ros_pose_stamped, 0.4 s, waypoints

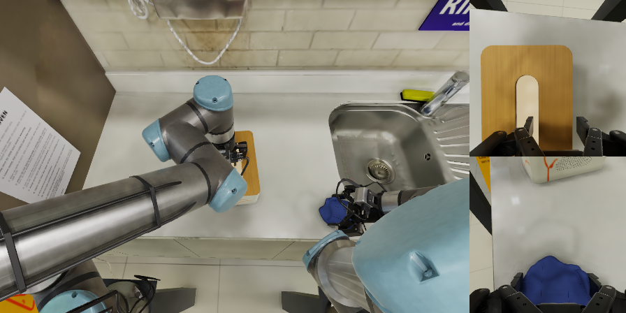R 288 -291 8, 15 52 -84, 96 -28 0, 87. L 406 47 97, 0 0 -100, -10 99 0, 64. Camera 80 -9 755, 47 3 -88, 3 -100 -2
right_pose: {position: {x: 0.2880, y: -0.2906, z: 0.0077}, orientation: {x: -0.767, y: -0.576, z: -0.227, w: 0.168}}
right_gripper: {position: 0.0874}
left_pose: {position: {x: 0.4057, y: 0.0473, z: 0.0966}, orientation: {x: -0.052, y: 0.999, z: -0.001, w: 0.001}}
left_gripper: {position: 0.0639}

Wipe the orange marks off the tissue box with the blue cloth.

right_pose: {position: {x: 0.2880, y: -0.2905, z: 0.0074}, orientation: {x: -0.767, y: -0.575, z: -0.227, w: 0.169}}
right_gripper: {position: 0.0873}
left_pose: {position: {x: 0.4056, y: 0.0472, z: 0.0966}, orientation: {x: -0.052, y: 0.999, z: -0.001, w: 0.001}}
left_gripper: {position: 0.0524}
